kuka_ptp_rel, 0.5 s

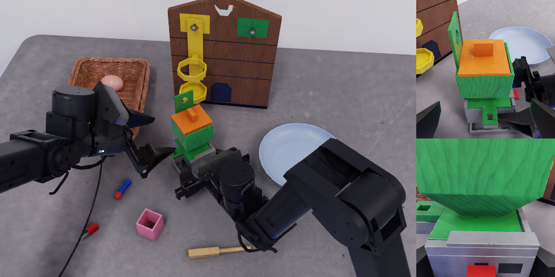R joints 45 124 50 64 9 1, 391 54 55, 79 57 -20, 59 -81 0, 60. L joints -14 82 44 6 38 22, 358 118 156, 52 -74 -43, -82 -57 0, 86. Camera -131 -16 743, 64 5 -77, 9 -100 0

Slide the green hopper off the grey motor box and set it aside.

R: GRIP(18.2)
L: PTP_REL {A1 -4.55, A2 8.31, A3 3.03, A4 6.93, A5 -3.89, A6 -2.86}
L: GRIP(86.3)
